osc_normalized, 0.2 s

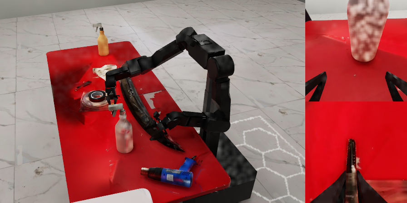R 551 -166 14, 11 53 -84, 98 -20 0, 18. L 441 238 91, 93 1 -38, 0 -100 -3, 99. Camera 875 1481 1208, -29 -77 -56, -94 35 0

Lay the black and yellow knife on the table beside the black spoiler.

[0.000, 0.002, 0.014, 0.006, 0.002, 0.000, 1.00, 0.000, 0.000, 0.000, 0.000, 0.000, 0.000, -0.98]
